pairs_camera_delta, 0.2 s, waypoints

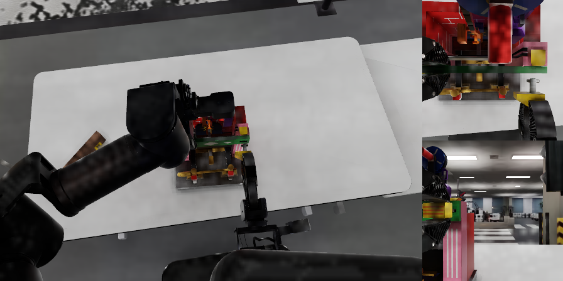R 94 50 785, -8 -93 36, 0 36 93, 22. L -51 2 788, 14 35 93, 7 93 -36, 10. Camera 925, 0 -36 -93

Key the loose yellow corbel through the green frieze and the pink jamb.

R: position x=-2 y=-7 z=+4 rotation rx=-0.1 ry=+0.0 rz=+0.1 grip=-22 | L: position x=+0 y=+0 z=-1 rotation rx=+0.1 ry=+0.4 rz=-0.2 grip=-10
